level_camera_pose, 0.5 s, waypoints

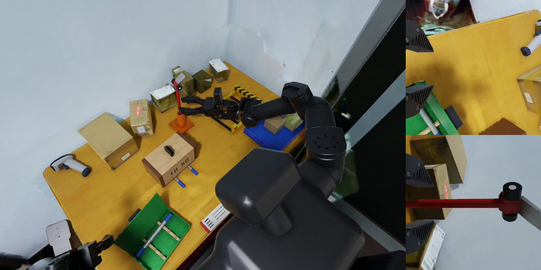R -105 831 749, -97 14 22, 22 0 98, 54. L -333 781 117, -17 91 39, 92 0 39, 52. Camera 1002, 0 83 56, 100 0 0
R474708437403514522522500598054 L417695279483591539592500539052

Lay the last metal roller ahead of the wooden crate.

R485706428403514521521500598027 L417695279483591539592500539053
